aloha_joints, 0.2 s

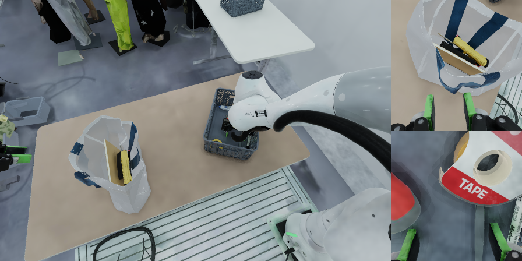R joints 16 6 -3 -135 5 133 45, 462 -299 9, -11 3 -99, -59 -81 4, 73. L joints -47 -39 47 -125 -7 111 53, 467 381 339, 17 -57 -81, -85 -51 17, 33. Camera 133 20 774, 48 -17 -86, -35 -94 -1
[-0.815, -0.681, 0.822, -2.190, -0.126, 1.940, 0.930, 0.40, 0.273, 0.099, -0.061, -2.357, 0.095, 2.327, 0.783, 0.88]

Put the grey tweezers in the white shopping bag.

[-0.815, -0.681, 0.822, -2.190, -0.126, 1.940, 0.930, 0.40, 0.273, 0.092, -0.061, -2.361, 0.104, 2.333, 0.775, 0.76]
